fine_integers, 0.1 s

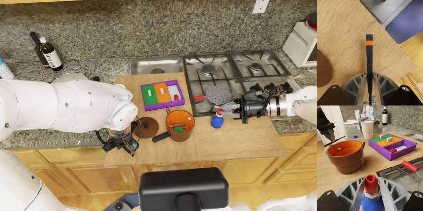R 458 -235 108, 27 88 -39, 94 -33 -8, 23. L 356 175 58, 14 14 -98, -72 70 0, 8. Camera -21 27 722, 65 -1 -76, -4 -100 -3
45783,-23490,10764,-18017,-12032,-11118,2285,35620,17496,5795,-11452,27192,1108,775

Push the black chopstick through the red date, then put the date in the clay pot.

45788,-23481,10779,-18022,-12035,-11105,1218,35379,17712,4929,-11355,27142,1185,0
